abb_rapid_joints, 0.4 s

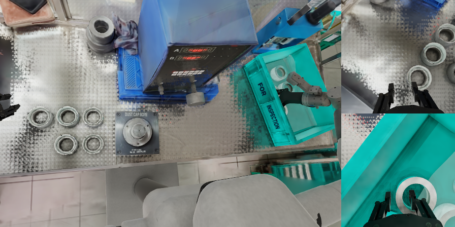R joints 45 82 -60 -63 33 6 68, 400 -517 34, 28 39 -88, 81 -59 0, 34. L joints -58 98 68 -82 -49 11 -69, 374 482 129, 39 -50 -77, -79 -62 0, 33. Camera 172 203 866, 19 -27 -94, -9 -96 25
T_ROB_R: MoveAbsJ [44.5,81.9,-59.6,-63.4,33.0,6.3,68.3], vmax, fine, tool0;
T_ROB_R: g_MoveTo 33.8;
T_ROB_L: MoveAbsJ [-57.5,98.3,67.6,-82.2,-49.4,11.1,-69.1], vmax, fine, tool0;
T_ROB_L: g_MoveTo 33.5;

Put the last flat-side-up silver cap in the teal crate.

T_ROB_R: MoveAbsJ [46.8,84.0,-58.1,-65.4,32.4,8.8,71.3], vmax, fine, tool0;
T_ROB_R: g_MoveTo 34.3;
T_ROB_L: g_MoveTo 33.8;
